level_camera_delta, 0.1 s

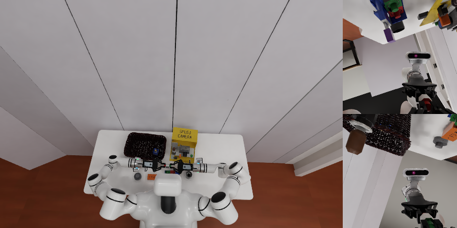R 14 1207 348, -100 0 7, -6 34 -94, 14. L -35 1204 350, 100 1 -6, 6 -34 94, 12. Camera 1435, 1 85 52, 100 -1 0

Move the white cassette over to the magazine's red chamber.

R500500499499500500510 L500500501500500500488
